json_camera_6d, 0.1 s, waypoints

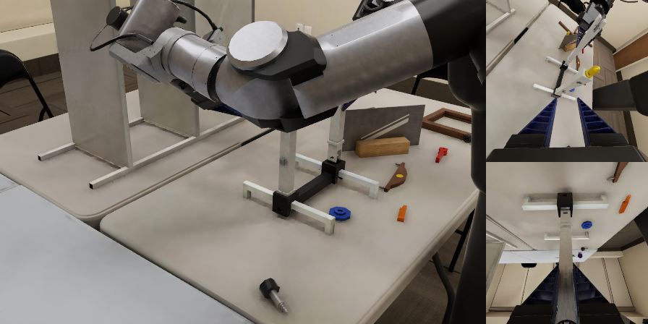R 220 -128 1228, -44 89 -12, 76 30 -57, 24. L 15 -101 1039, 62 31 72, 79 -23 -57, 43. Camera 640, 0 -89 -45
{"right": {"position": [0.220, -0.128, 1.228], "rotation": [0.474, 0.344, 0.811, 0.762, 0.301, -0.573], "gripper": 0.024}, "left": {"position": [0.015, -0.101, 1.039], "rotation": [0.012, -0.920, 0.392, 0.785, -0.234, -0.573], "gripper": 0.043}}

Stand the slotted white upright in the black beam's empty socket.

{"right": {"position": [0.219, -0.127, 1.231], "rotation": [0.481, 0.345, 0.806, 0.759, 0.296, -0.580], "gripper": 0.000}, "left": {"position": [0.016, -0.101, 1.039], "rotation": [0.010, -0.921, 0.389, 0.785, -0.234, -0.574], "gripper": 0.043}}
